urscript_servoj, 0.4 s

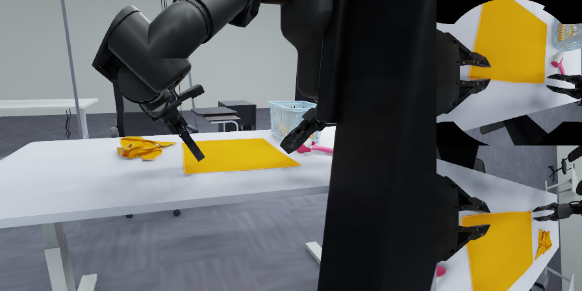R joints 26 -33 33 -145 27 46 52, 190 10 65, 12 68 -72, 99 -16 0, 37. L joints 44 41 25 -123 -13 2 -78, 206 302 54, 5 -53 -84, -100 -7 -2, 37. Camera -629 433 324, 94 -22 -27, -23 -97 0
servoj([0.4490, -0.5757, 0.5717, -2.5301, 0.4775, 0.8041, 0.9039]) # right
rq_move(169) # right
servoj([0.7681, 0.7082, 0.4441, -2.1502, -0.2196, 0.0309, -1.3559]) # left
rq_move(168) # left

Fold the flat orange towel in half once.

servoj([0.3803, -0.5491, 0.6603, -2.4872, 0.5224, 0.8248, 0.9208]) # right
rq_move(171) # right
servoj([0.7685, 0.7284, 0.4152, -2.1494, -0.2388, 0.0161, -1.3576]) # left
rq_move(170) # left
